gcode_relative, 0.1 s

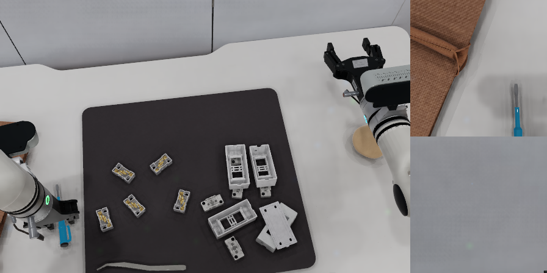R 587 -300 108, 97 -1 -23, 0 -100 4, 62. L 356 255 14, 10 2 -99, 15 -99 0, 31. Camera 92 34 789, 45 -6 -89, -13 -99 0

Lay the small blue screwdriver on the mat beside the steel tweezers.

T2 G91 G1 X0.0 Y0.0 Z0.0 A0.0 B0.0 C0.0 S30.2
